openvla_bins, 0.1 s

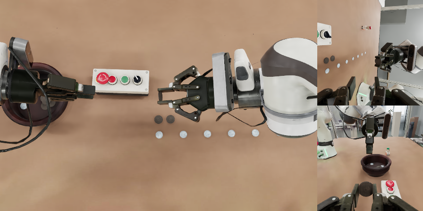R 11 -23 664, -94 6 33, 0 -99 17, 28. L -166 -31 646, 95 8 30, 31 -22 -92, 38. Camera 892, 2 -18 -98

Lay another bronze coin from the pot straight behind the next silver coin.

134 130 133 127 139 126 1 118 128 131 126 116 132 110
